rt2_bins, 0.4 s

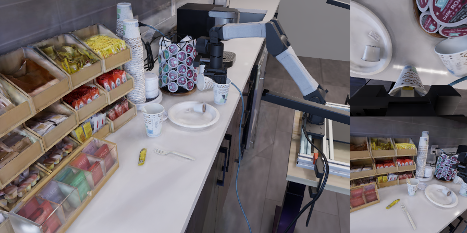R 407 -65 91, -1 1 -100, 17 -98 -1, 37. Camera 119 1219 681, 33 -80 -50, -92 -38 0

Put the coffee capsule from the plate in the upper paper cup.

0 128 128 138 127 120 129 122
